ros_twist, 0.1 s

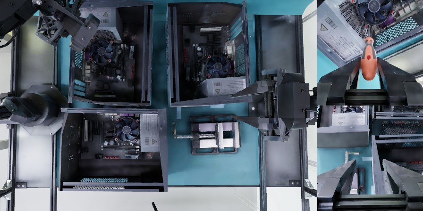R -1 -186 357, 0 71 -70, 100 0 0, 42. L 247 260 248, 13 1 -99, -81 57 -10, 22. Camera -19 14 830, 5 -2 -100, -1 -100 2

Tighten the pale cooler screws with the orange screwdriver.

right_twist: {linear: {x: 0.000, y: 0.000, z: 0.000}, angular: {x: 0.00, y: 0.00, z: 0.00}}
right_gripper: {position: 0.042}
left_twist: {linear: {x: 0.043, y: -0.040, z: 0.032}, angular: {x: 0.08, y: 0.34, z: 0.66}}
left_gripper: {position: 0.000}
